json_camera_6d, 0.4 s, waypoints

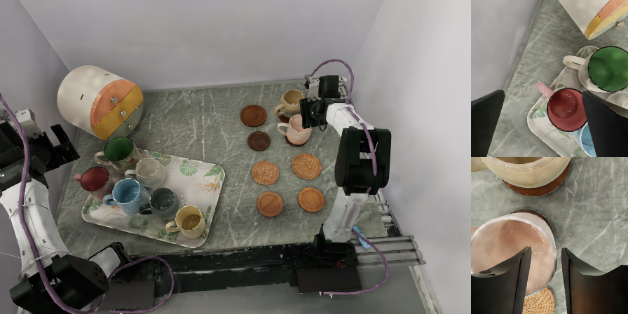R 275 -131 1018, -9 -12 99, 98 -20 6, 34. L -509 -6 767, -34 -33 88, 90 -38 20, 91. Camera 909, -2 -50 -87
{"right": {"position": [0.275, -0.131, 1.018], "rotation": [-0.186, -0.973, -0.134, 0.979, -0.195, 0.061], "gripper": 0.034}, "left": {"position": [-0.509, -0.006, 0.767], "rotation": [-0.266, -0.864, -0.429, 0.904, -0.378, 0.201], "gripper": 0.091}}

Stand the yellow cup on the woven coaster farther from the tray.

{"right": {"position": [0.253, -0.145, 0.934], "rotation": [-0.317, -0.941, -0.116, 0.936, -0.330, 0.119], "gripper": 0.034}, "left": {"position": [-0.509, -0.006, 0.766], "rotation": [-0.269, -0.864, -0.426, 0.902, -0.381, 0.204], "gripper": 0.091}}
